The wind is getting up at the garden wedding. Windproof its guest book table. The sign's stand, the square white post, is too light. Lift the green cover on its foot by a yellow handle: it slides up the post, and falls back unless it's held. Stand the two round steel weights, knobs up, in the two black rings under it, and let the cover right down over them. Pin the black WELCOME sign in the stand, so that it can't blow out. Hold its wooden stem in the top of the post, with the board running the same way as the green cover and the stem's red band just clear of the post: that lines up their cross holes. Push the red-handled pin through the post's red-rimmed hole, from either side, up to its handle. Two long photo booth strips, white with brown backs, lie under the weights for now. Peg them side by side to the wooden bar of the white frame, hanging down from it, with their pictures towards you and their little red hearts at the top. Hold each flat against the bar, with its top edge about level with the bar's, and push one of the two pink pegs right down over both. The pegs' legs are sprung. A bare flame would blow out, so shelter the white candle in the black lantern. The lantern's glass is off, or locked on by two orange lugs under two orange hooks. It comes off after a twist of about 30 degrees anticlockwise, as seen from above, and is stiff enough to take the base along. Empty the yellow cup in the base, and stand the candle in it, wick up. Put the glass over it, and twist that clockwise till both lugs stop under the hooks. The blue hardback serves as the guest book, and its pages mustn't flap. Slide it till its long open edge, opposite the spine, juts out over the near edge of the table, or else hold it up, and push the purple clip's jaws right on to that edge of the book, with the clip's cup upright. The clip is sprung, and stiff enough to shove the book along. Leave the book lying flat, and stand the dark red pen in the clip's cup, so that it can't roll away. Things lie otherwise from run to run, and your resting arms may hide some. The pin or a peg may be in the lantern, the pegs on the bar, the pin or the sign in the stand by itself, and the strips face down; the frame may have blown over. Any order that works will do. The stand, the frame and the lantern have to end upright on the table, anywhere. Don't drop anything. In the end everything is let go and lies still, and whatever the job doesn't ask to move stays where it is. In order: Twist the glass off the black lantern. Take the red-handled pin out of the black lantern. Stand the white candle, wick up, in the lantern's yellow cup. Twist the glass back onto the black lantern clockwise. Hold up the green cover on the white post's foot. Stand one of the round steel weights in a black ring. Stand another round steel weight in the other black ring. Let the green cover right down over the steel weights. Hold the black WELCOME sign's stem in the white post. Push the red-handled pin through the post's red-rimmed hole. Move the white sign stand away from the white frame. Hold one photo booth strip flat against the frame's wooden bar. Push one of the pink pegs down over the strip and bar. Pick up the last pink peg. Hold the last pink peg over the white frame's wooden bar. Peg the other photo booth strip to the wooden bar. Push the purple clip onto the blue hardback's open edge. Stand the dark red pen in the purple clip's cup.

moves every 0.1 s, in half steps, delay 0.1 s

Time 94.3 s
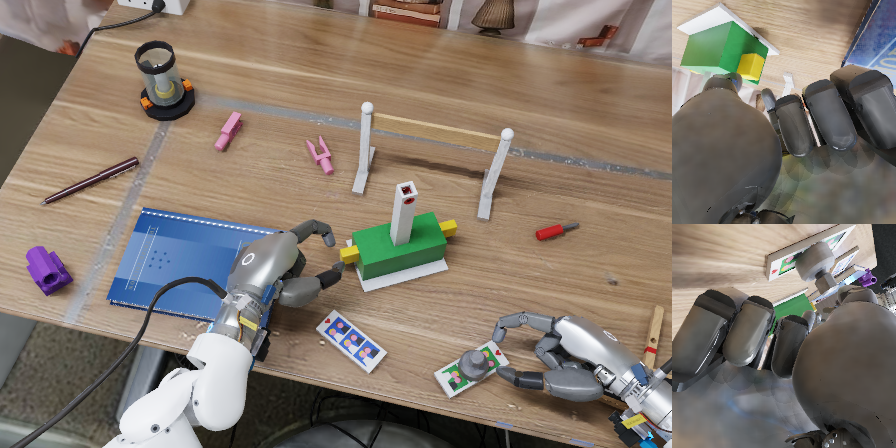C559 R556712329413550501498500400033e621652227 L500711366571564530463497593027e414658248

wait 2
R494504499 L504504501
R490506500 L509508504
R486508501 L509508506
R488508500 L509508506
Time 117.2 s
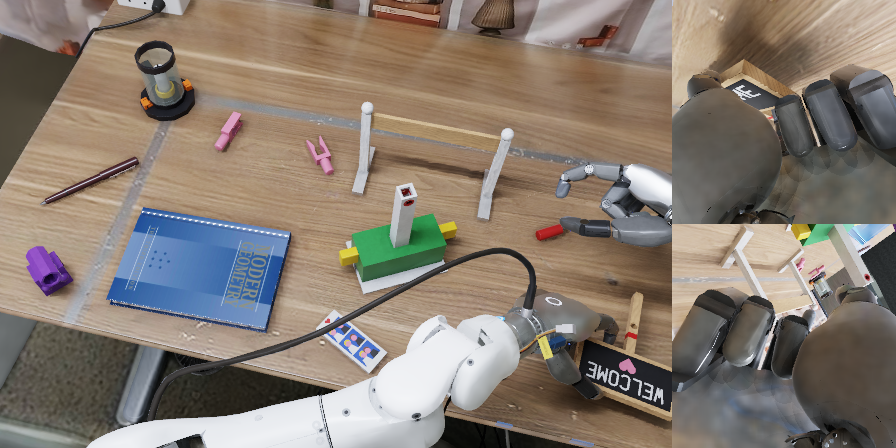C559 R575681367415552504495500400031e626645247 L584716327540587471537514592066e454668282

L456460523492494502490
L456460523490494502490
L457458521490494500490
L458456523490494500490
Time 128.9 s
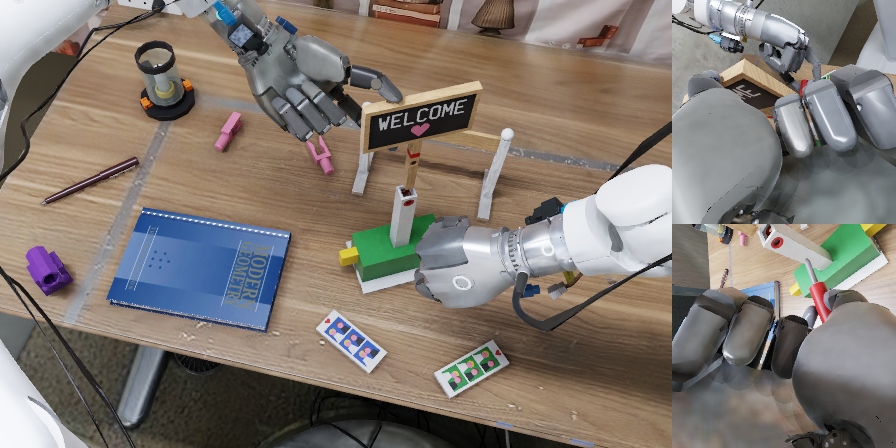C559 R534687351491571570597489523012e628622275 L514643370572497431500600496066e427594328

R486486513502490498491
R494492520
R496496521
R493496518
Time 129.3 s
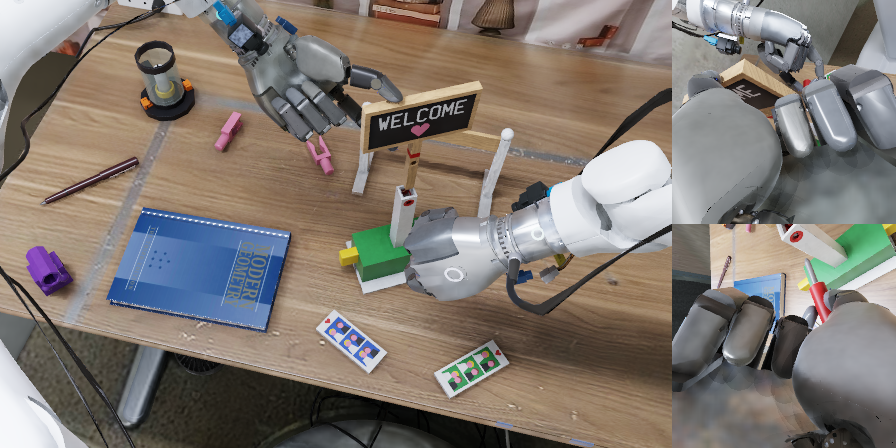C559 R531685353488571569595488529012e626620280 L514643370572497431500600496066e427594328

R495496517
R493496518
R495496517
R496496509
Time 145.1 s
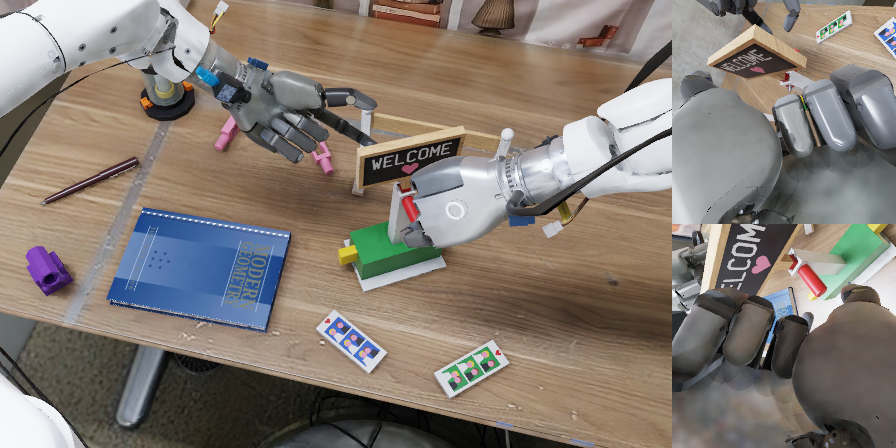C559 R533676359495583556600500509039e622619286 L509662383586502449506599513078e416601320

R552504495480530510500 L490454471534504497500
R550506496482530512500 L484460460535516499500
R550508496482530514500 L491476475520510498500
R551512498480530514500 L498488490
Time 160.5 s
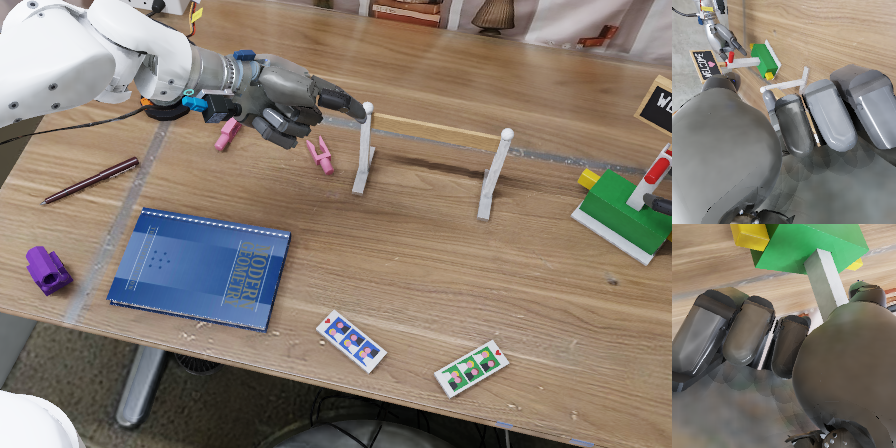C559 R619699384454573551427502432051e634634244 L507656384587525458503583556031e402600306

R495506444499496494500 L502520530534486505500
R484516444497492496500 L501524533530484506500
R480518445497490496500 L501528533528482506500
R470516453497490495500 L497534533528480506500
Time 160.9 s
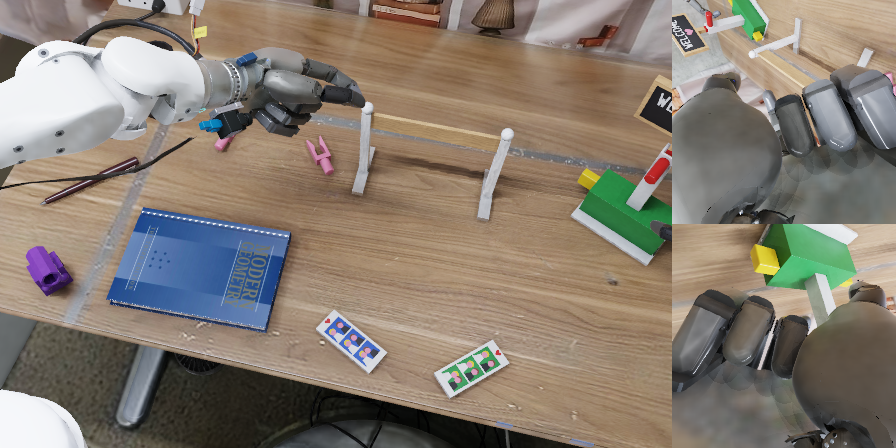C559 R618700374455575549430504429051e637628237 L507659393590538477491566575031e400602303

R460518457497488495500e501496473 L492540532524478505500
R452514463497486495500e498502478 L488546529520478506500
R452510467497486495500 L487548525518478507500
R448506474497484495500 L484548522512478508500
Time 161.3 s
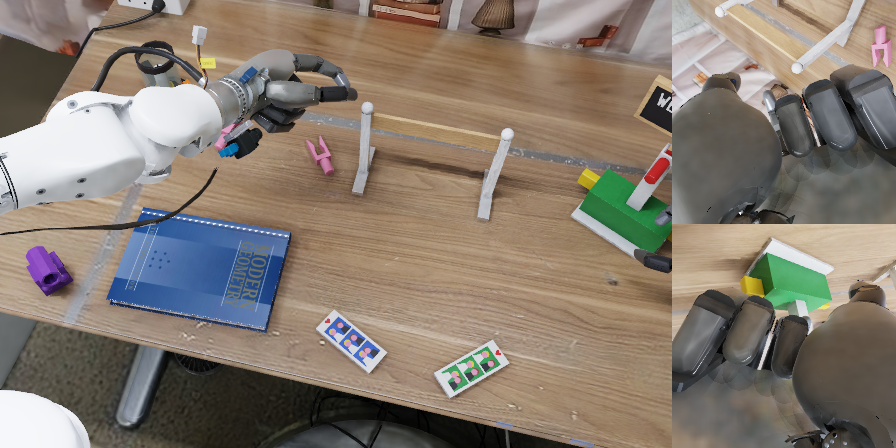C559 R610703365454578543436505423051e637626233 L504665402590544501475550583031e400606303

R448506476497482495500 L481550518509480506500
R447508478497480495500 L479548519507480507500
R445508479496480493500e496512491 L473552518504478509500
R443506483496480493500e494516493 L473550516502480510500
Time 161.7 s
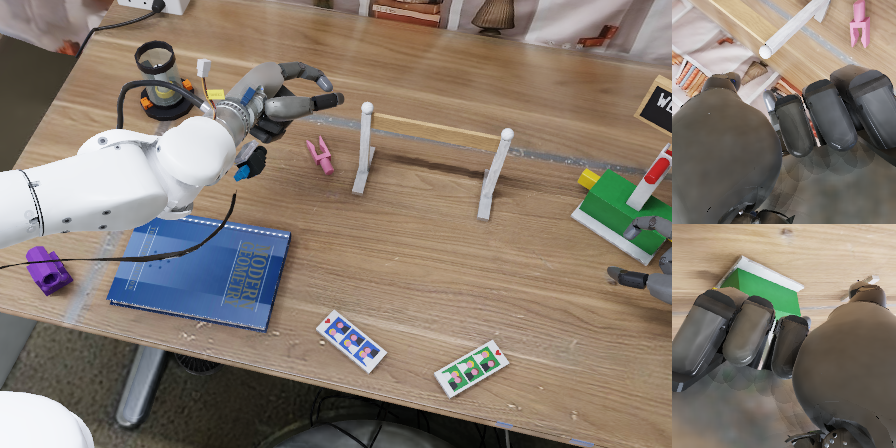C559 R600705361453581535447506415051e637625232 L499673407586548519459542581031e402611304

R444502485499480494500 L473550516502480510500e514532507
R446500485499478494500 L470550514498480511500e516532507
R443502483497476495500 L470548514496480511500
R443500483498476492500 L469544517496480511500
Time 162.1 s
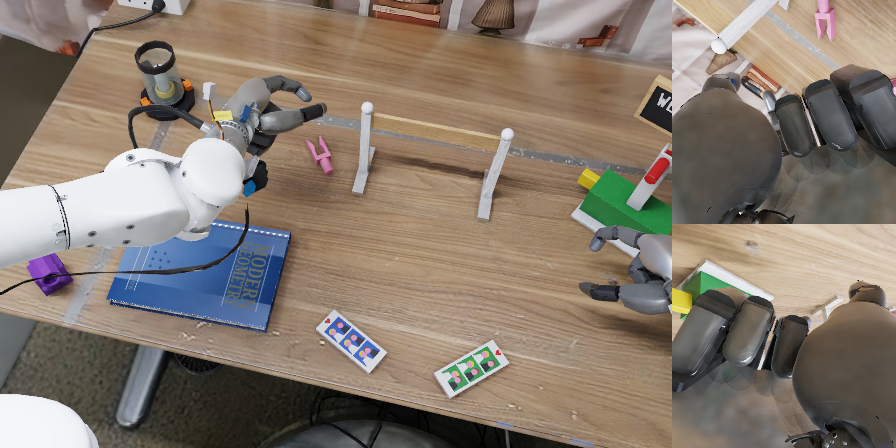C559 R590706357453584527459506409051e637627231 L493682411579553531446538575031e405615306

R443500483498476492500e494516499 L468542515496482511500
R443500481498476492500e491520498 L466540515494484511500
R447498480498476492500 L462540516494484511500
R450498478498476492500 L460536516495484513500
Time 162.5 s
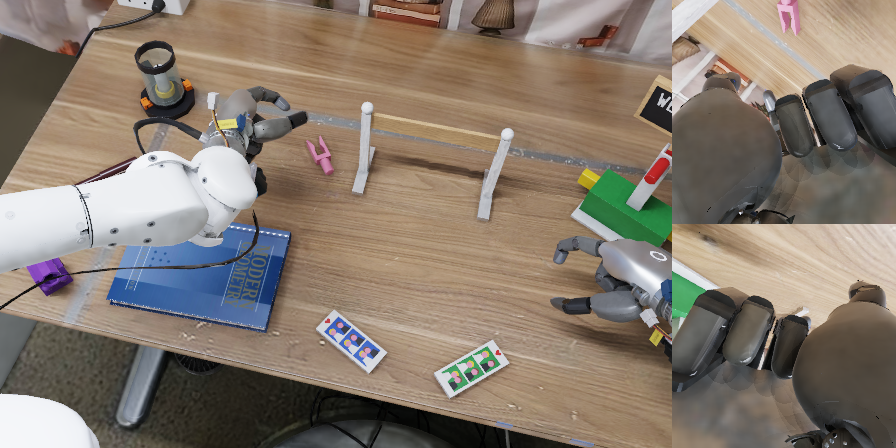C559 R578707352454588515479506402051e636629232 L484691415568561540431534564031e409619309

R448496478498474492500 L460536514493484514500
R448498474498474492500 L460532512490486512500
R449496472500474492500 L458526515492486512500e515518505
R451496469500474492500e492516502 L453520518492486512500e513518503
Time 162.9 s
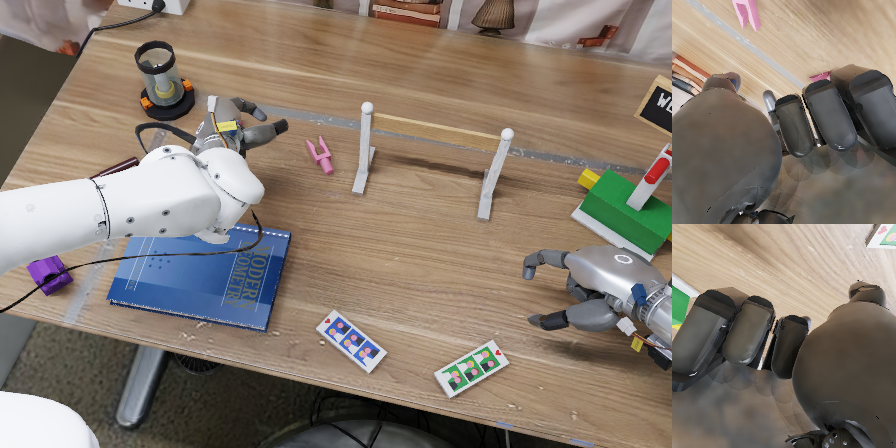C559 R568708346458591505497505400051e636630234 L475698417557570543422531554031e412621311

R451496469500474492500e492520502 L453524512490486512500
R455496469500474492500 L449522511490488512500
R456496466500474492500 L451518510492490512500
R454496467500474492500 L447512511492490512500
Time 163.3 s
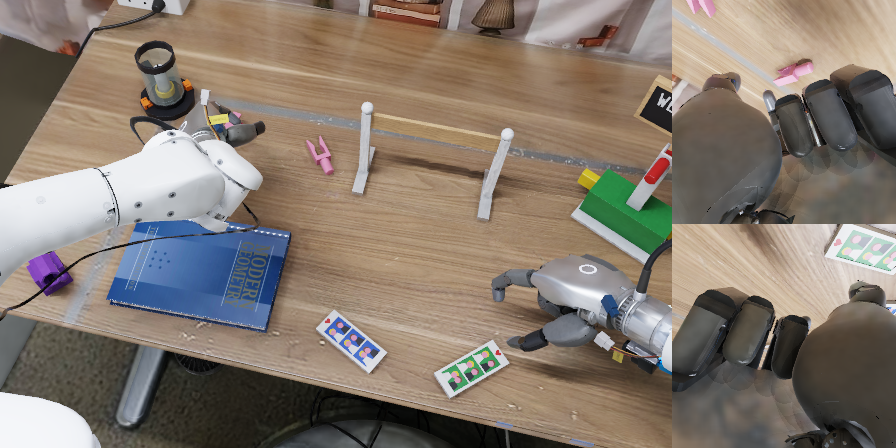C559 R559708339464593497516503401051e635632234 L465703419547577543415527545031e414623313

R454496465500474492500 L449514509492490512500
R454498465502474491500 L449516509492492510500e506510501
R454500467502474491500e489522508 L451518508492494510500e506512499
R471500479501484496500e490520502 L468512505495494505500
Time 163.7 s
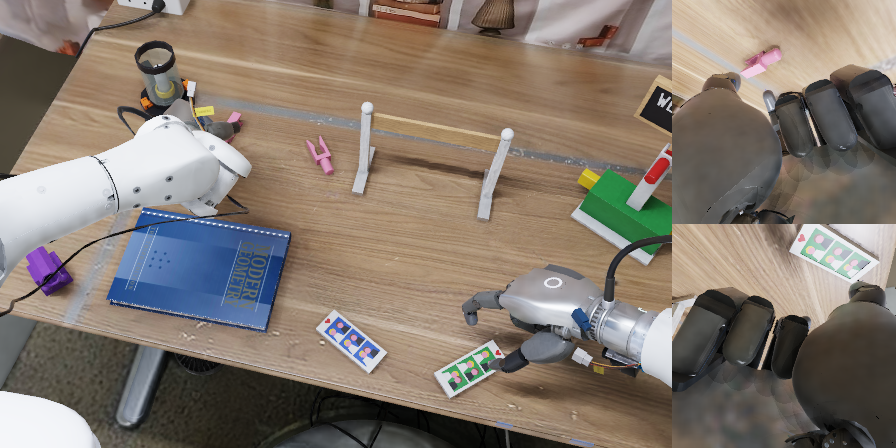C559 R550708331472596491534502406051e634634237 L454706421538583541410522538031e416623314

R480506490502488498500 L481520506496496503500
R483518489503486493500 L485528507497498505500
R479518488501488496500 L485528505495496505500
R486518493500494498500 L496526503
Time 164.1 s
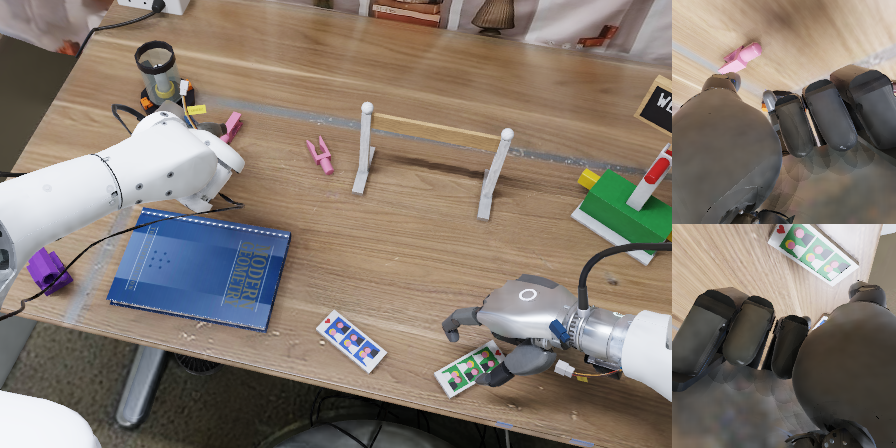C559 R545711328476597490544501410051e632638238 L449710422533585540408519535031e418625314

R496518499 L505522503
R498516500 L505518505e509522496
R496514501 L505518503e509524494
R496514501 L506520499
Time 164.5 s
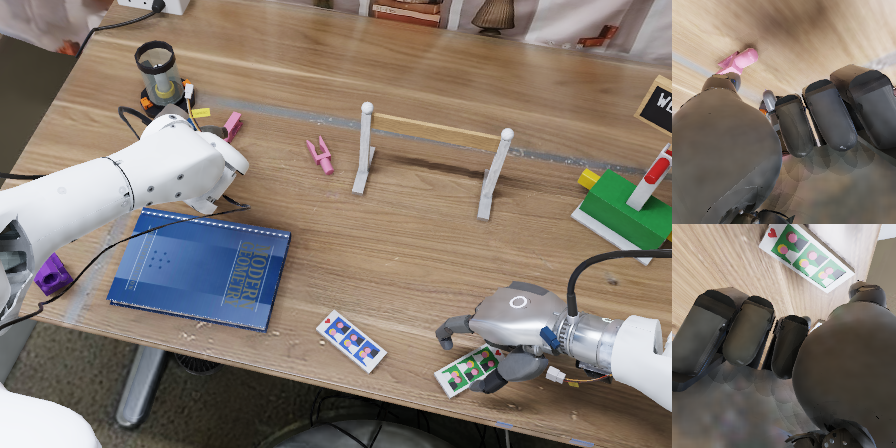C559 R544714327477597489546500411051e631640239 L449714424532586540408519534031e421628315

R496514501 L506520499
R496514499 L505516503
R498508498 L504510501
L502506500
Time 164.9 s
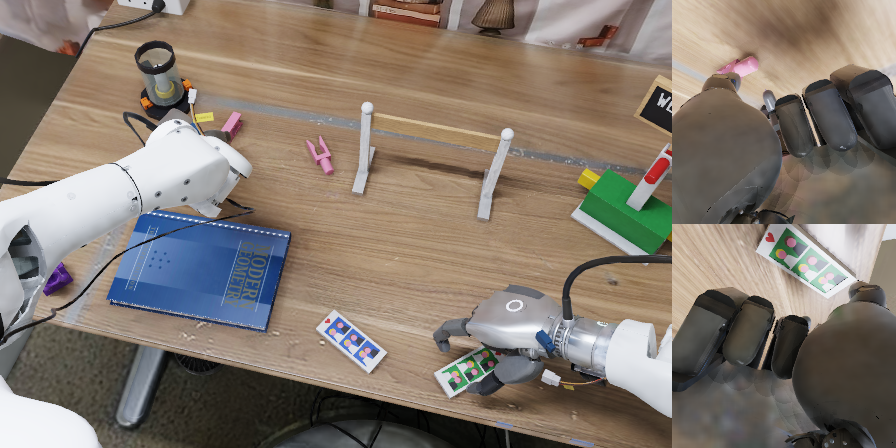C559 R544717327477597489546501411052e630641239 L450716424533586540408519534031e422630315

L502504500
hold
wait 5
R498506500 L502506502
R498512498 L503510504
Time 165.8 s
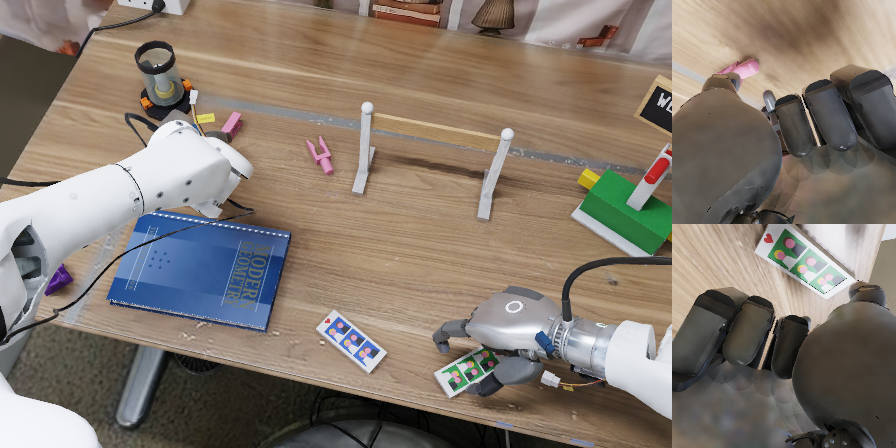C559 R544717327477597489546501411052e630641239 L450717424533586539408519534031e423630315

R497514496 L505512503
R497516496 L505512505
R497516496 L505512505
R497516496 L505512505
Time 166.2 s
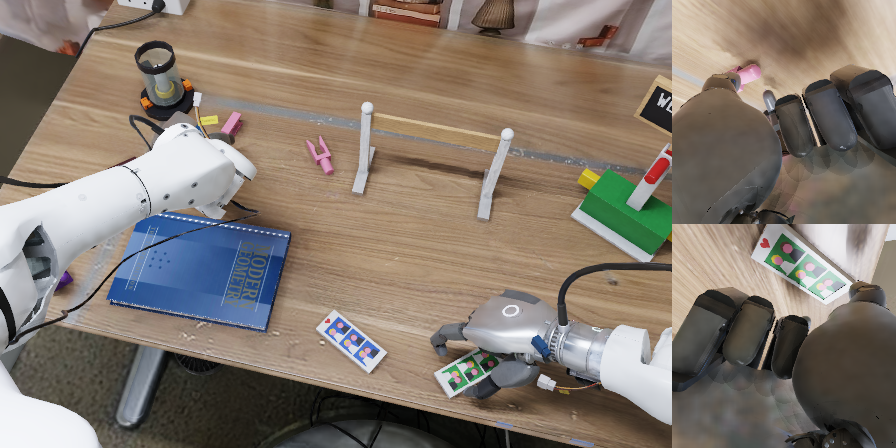C559 R543720327477597489546501411052e629643239 L451719425533586539408519534031e425631316

R497514496498500498500 L505512505e511518496
R497514496 L505512505e513520495
R498514498 L507514503
R498514500 L503512504
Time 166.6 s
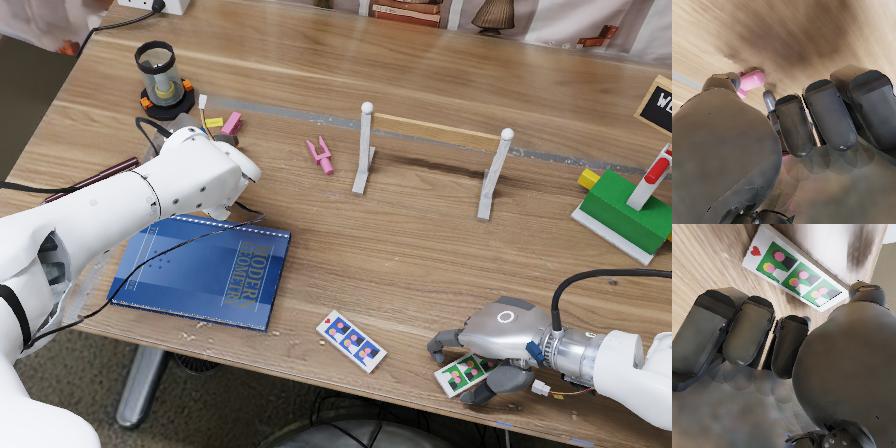C559 R543723326478597488546500411052e628644239 L452722426533586539408519534031e427634316

R498514498 L504510507
R498514498 L506510507
R500510498 L505508503
R500506498
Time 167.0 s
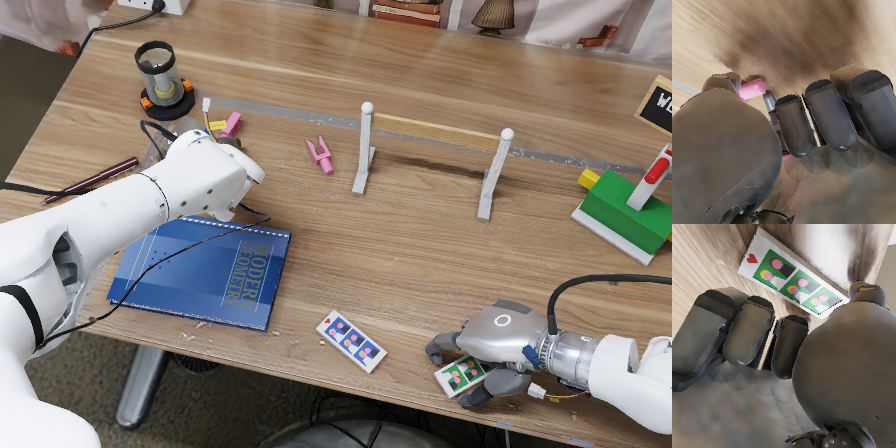C559 R542726326478597488546500411052e627645239 L453724427533586539408519534031e430635316

Le501508496
Le501508496
hold
hold
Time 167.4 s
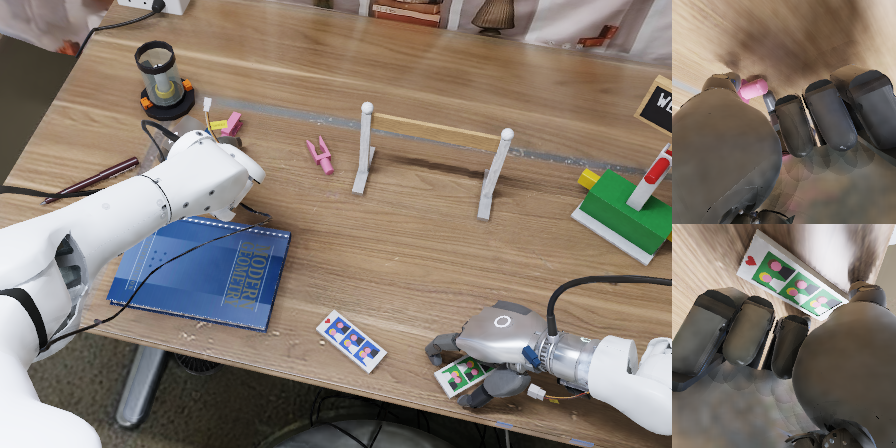C559 R542726326478597488546500411052e627645239 L453724427533586539408519534031e430636316

hold
R500500500498500498460 L498498502500500500470
R500500500498500498460 L500498502500500500470
R500500502500500500465 L500500500500500500491
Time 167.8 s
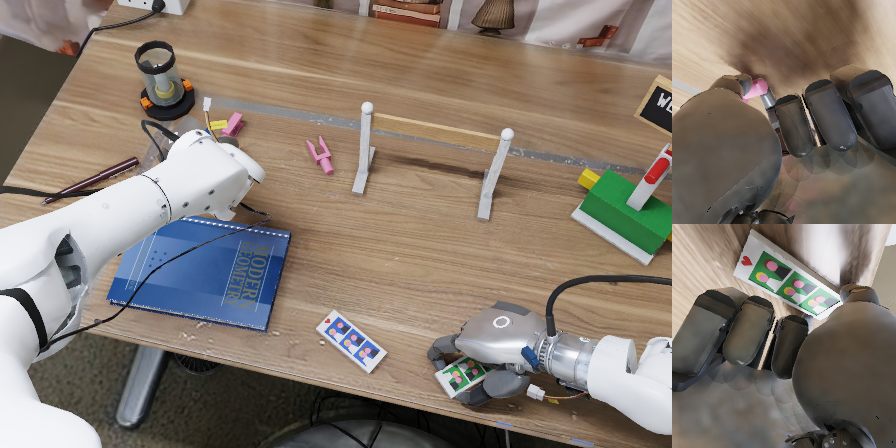C559 R542726325478597488546499411038e627645239 L453724427533586539408520534013e430636316

R502500500500500500465 L500500500500500500491
R502502500500500500465 L498500500500500500491
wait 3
R502472500502500498490 L500472500504502501491
R500442500503500495490 L500446500506504501491
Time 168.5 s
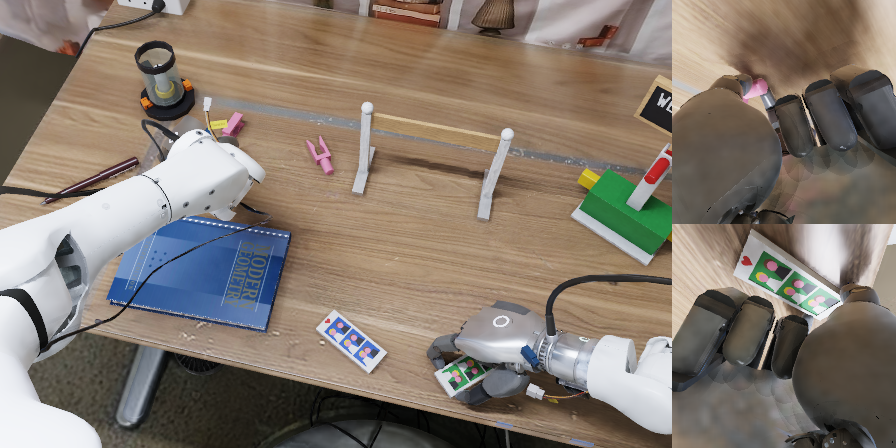C559 R542726325478597488546499411038e627645239 L453724427533586539408519534013e429636315

R493442524512500489490 L507446493517512505491
R487462544519498484490 L511456483528520508491
R480478553519498484490 L519480465528522508491
R479486555519496484490 L521492455525522511491e460528443
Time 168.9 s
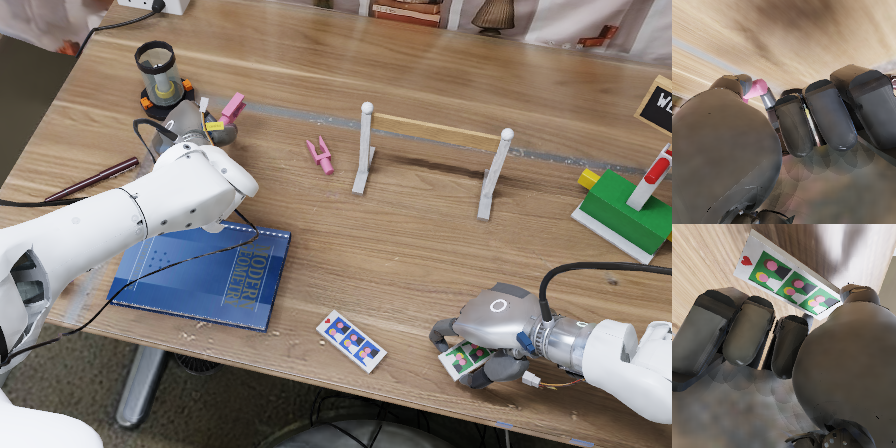C559 R542718331488599496546502411038e628644240 L454712427533580550411509545013e421635310

R481490555521494483490 L525494454525524511491e466530444
R481490555521494483490 L525496452524524507491
R481492555521494481490 L520494457524526509491
R481492555521494481490 L522492461523526512491
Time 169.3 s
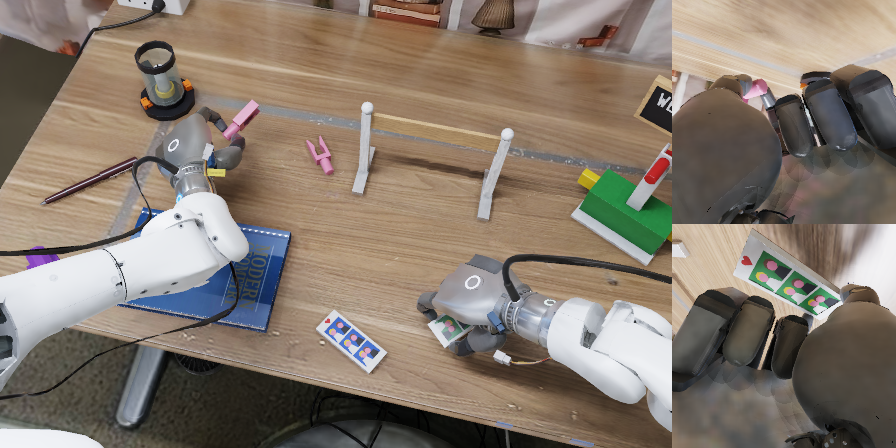C559 R539717342502599510550508414038e623649246 L460708420537572559421491560012e414639301

R480492553521492481490 L523490465523526514491e482516461
R483492555521490481490 L526486468523526514491e486520460
R481492555521490481490 L521488471521524512491
R483492555523490481490 L519484476521524512491
